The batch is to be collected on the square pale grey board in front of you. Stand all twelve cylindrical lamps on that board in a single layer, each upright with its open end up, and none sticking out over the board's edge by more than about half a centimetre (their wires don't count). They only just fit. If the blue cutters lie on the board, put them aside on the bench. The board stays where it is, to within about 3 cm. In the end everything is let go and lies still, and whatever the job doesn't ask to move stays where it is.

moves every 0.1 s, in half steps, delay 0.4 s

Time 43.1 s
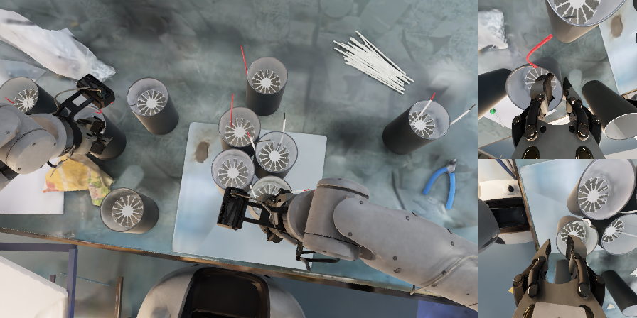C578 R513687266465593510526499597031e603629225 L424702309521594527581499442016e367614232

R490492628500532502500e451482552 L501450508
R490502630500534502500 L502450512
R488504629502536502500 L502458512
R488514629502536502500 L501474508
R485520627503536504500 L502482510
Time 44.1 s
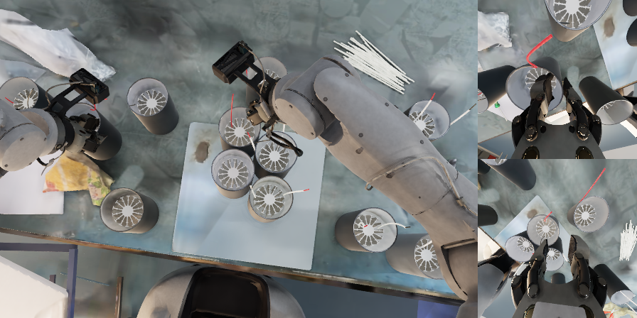C578 R509678321472590532573498569040e580624245 L424695308520594526581498442016e366611230

R496526519500518500500 L500496502
R497516505498508500500 L500496502
R500510498 L502496502
R501508496 L502498502
R501508496 L501498504
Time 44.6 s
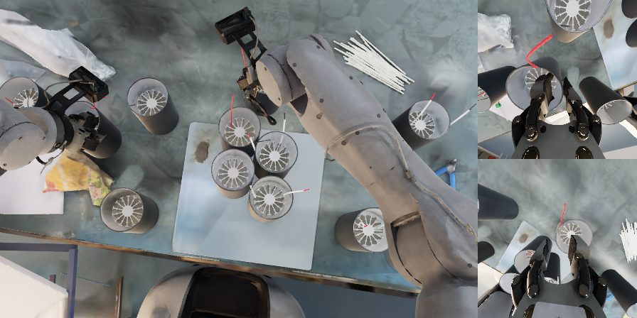C578 R508686338479589540587498550040e565625250 L424694308520594527581499442016e366611230

R501508496 L501498504
R501506496 L501498504
R501506496 L500498502
R501506496 L500498502
R501508496
R501508496
R501506496
R502504498
R502504498
R502504498
R502504498
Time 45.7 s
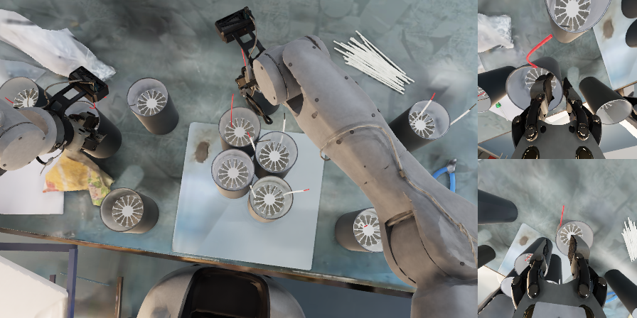C578 R507687338480589540588498548040e564626250 L424694308521594527581499442016e366611230

R502504498
R502504498
R500504498
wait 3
R500518498 L508496490500512500490
R498536498 L517494481500522500490
R500554500 L541490460500530500490
R498560500 L558490442500536502490
R500550498500502498487 L584494429498546500490
R498536498500502498487 L596498429498550500490
R498516500500500500464 L608500435500554498490
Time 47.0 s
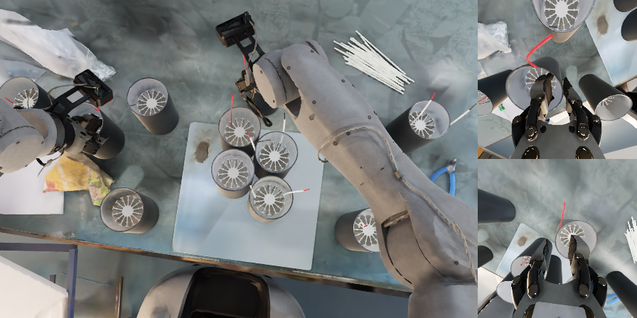C578 R507692338480589540588498548040e563627250 L427692306523594525575499433016e366610230

R500506500500500500471 L610500436500556498490
R500500500502500500484 L600502428498556500490e531550533
R500500502502500500485 L592502417498556500490e532550529
R500500502500500500485 L577500402500554498490
L565500390500552498490
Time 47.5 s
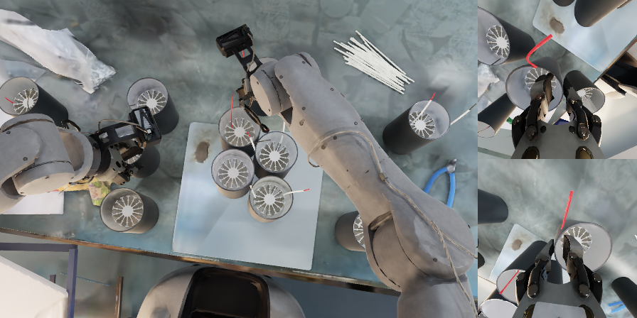C578 R507701338481590540588498547016e560630249 L449691290531594514540500408016e368614234

R500498502 L558504387498548500490
R500496502 L561504393496546501490
R500488502 L568510420498540500490
R500482502 L575516445498536498490
R500464502 L570528474498522498490
